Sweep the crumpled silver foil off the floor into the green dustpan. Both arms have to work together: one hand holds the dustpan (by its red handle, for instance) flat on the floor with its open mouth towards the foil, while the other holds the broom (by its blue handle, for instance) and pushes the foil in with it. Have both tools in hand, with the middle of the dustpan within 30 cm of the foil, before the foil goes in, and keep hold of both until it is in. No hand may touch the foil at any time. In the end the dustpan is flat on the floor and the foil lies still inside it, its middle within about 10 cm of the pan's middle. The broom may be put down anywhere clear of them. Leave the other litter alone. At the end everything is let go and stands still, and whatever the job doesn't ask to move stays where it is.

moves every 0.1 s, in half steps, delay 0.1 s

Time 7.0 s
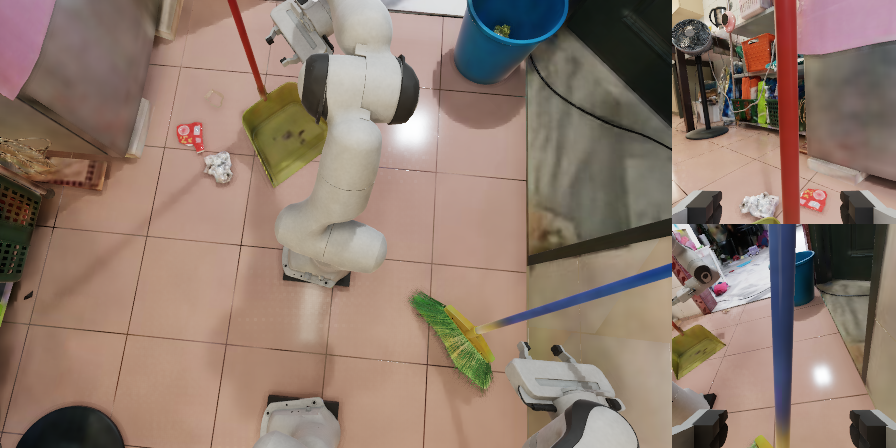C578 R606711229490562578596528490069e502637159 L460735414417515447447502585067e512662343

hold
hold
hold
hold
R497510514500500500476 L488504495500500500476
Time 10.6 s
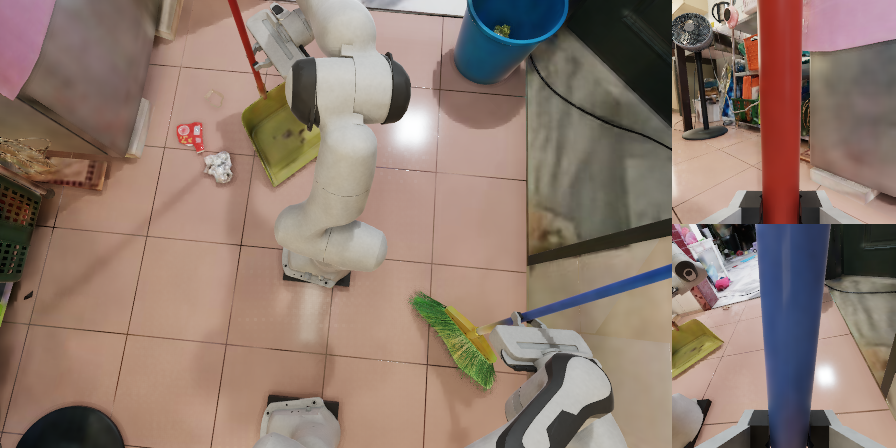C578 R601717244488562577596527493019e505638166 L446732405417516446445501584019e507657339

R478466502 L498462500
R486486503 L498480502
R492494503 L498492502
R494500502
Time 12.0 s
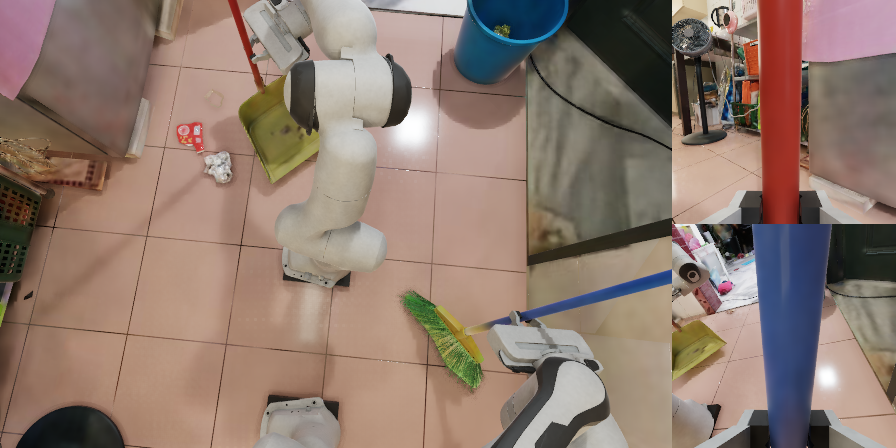C578 R597711245488562578596529492019e499637158 L445727406416515447447501585019e507655336

R449450490504494498490 L503500516500516500490
R415444478510488499490 L503500518500518500490
R394446468514484499490 L502500520500520498490
R380454463514482499490 L502502522500520498490
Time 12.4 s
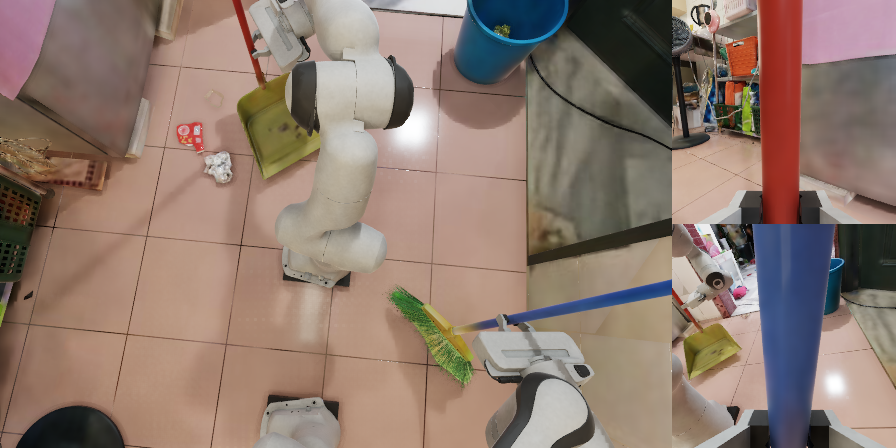C578 R581701241482556581596528502019e490638145 L446728410410515458458501591019e508654335

R380458465514482497490 L504500520502520500490
R378468471512482499490 L504500520502520500490
R376474475512482499490 L504502520500520500490
R375480483508482499490 L504502520500520500490
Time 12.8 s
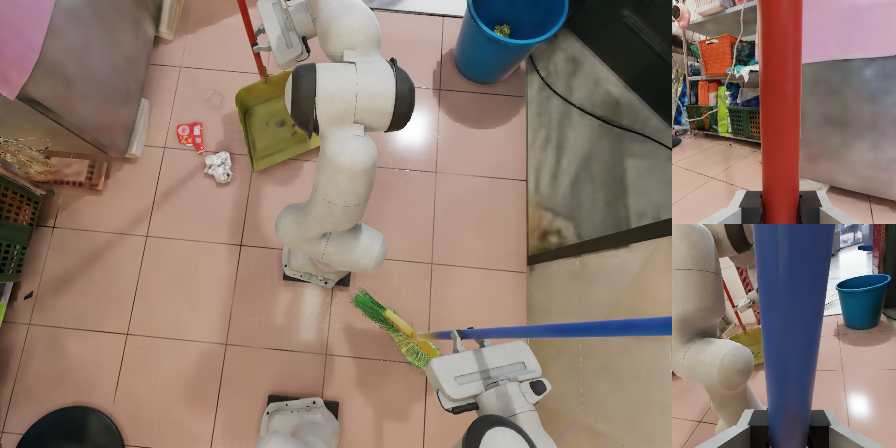C578 R555693236470548583595527518019e474646125 L447728415405515472471501596019e508652333

R374480493506484498490 L504502520500520500490
R375484509502488498490 L506500521502520498490
R378488519498494496490 L507500519502520498490
R379492533494498494490 L507500517500522498490
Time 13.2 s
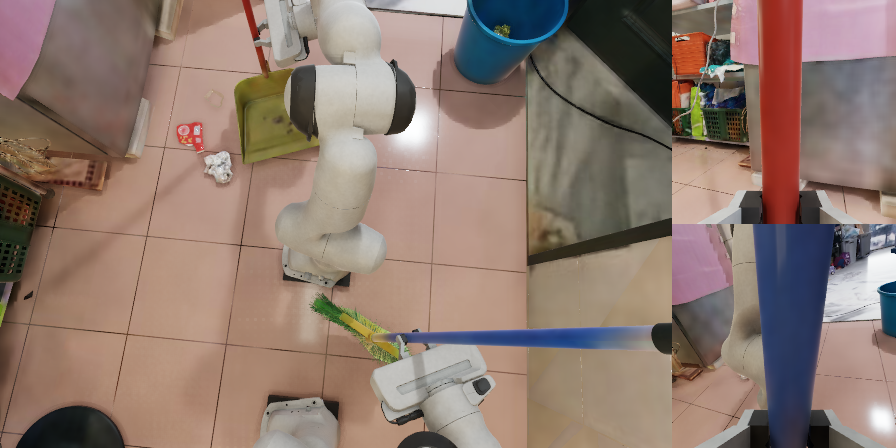C578 R528691236463547580593525528019e461657113 L448728420402515485485501599019e508651331

R381494541492500493490 L507502517500522500490
R382496549492504493490 L507502515500522500490
R384498553492508493490 L507500515502522500490
R384500553493512491490 L507502511502522498490
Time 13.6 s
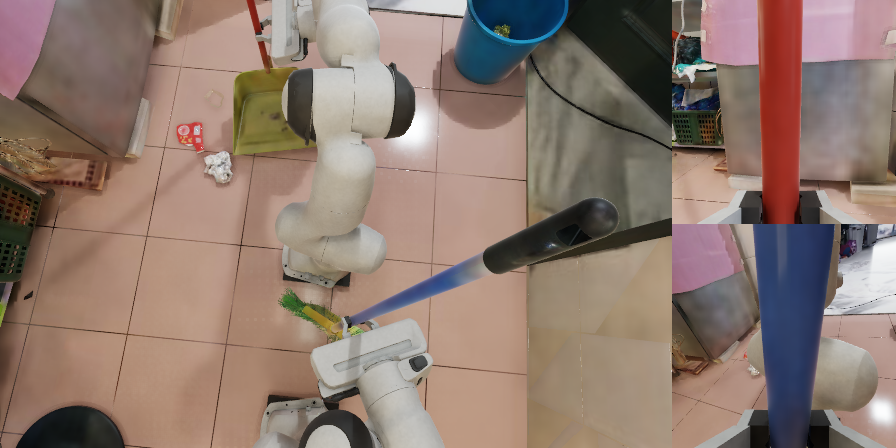C578 R503691246467554577594522525019e453666107 L449728424401515501501501600019e507649328

R384500553493514491490e466524501 L507500509500522498490
R384498551497520490490e458528505 L508500505500524498490
R384496549501522488490 L510500503502526500490
R380494547503524488490 L512500497502528498490
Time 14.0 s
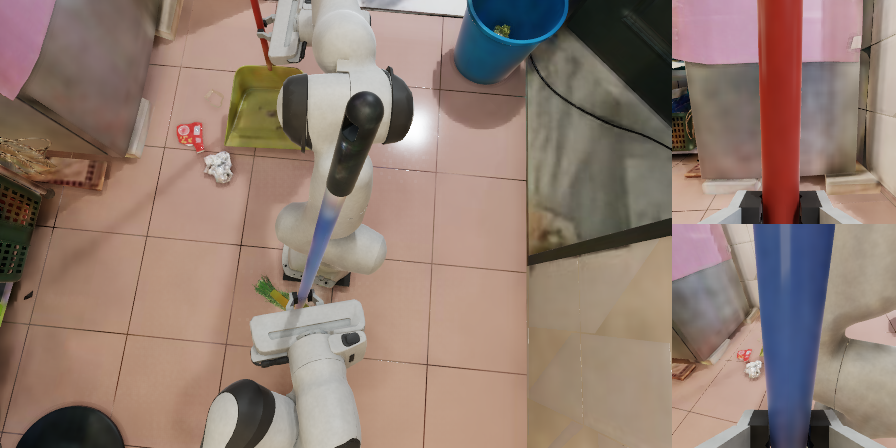C578 R479691256481558579598515512019e447671107 L451728426403515518518501598019e505646323

R378496547505524490490 L512500495500526498490
R382496553507526490490 L513500489500526498490
R387496560507526488490 L513498485502526500490
R391498568505524490490 L517500481502528498490
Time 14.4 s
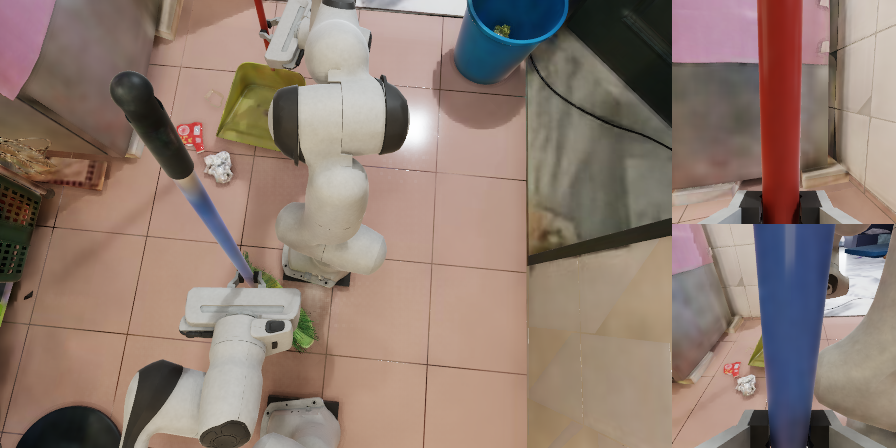C578 R454691266499556583599509495019e435679112 L453728425408515536537502593019e502642316

R392498572507524492490 L516498479502526498490
R396500578506520496490 L516498475500526498490
R400502583506518496490 L516498473500526498490
R405502589504516498490 L518500471502526498490
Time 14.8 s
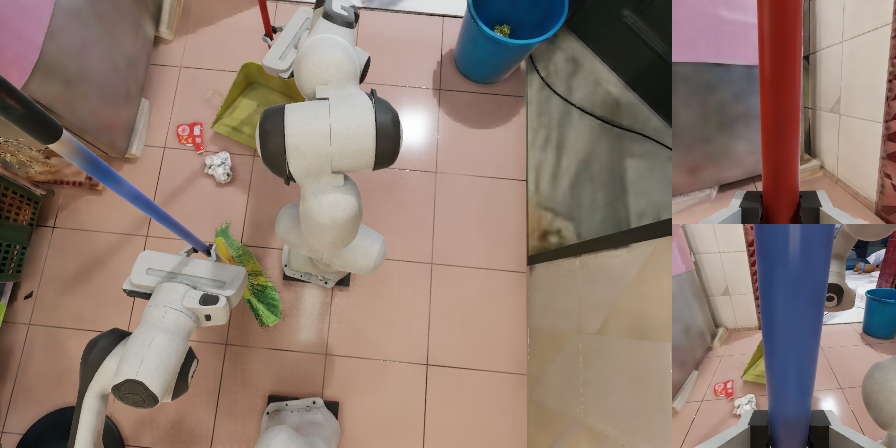C578 R432693281514552584598506480019e420688126 L457728421417515553554502584019e498639307

R407502593504514498490 L516496471502526498490
R409506595504512500490 L516498469500524498490
R409506595504512502490 L517498467500524498490
R409506593504512500490 L517496467500524498490
